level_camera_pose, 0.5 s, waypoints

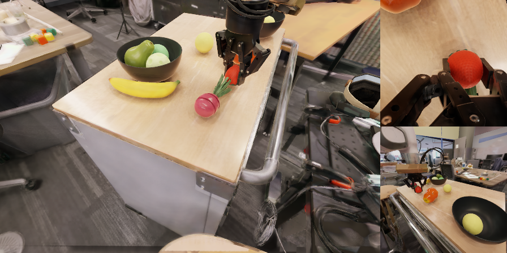R 108 265 400, 1 100 -1, 58 -1 -81, 41. Camera 294, 0 75 66, 100 1 0
R527566350501600499558499419041

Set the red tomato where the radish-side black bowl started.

R528549367501600499558499419000
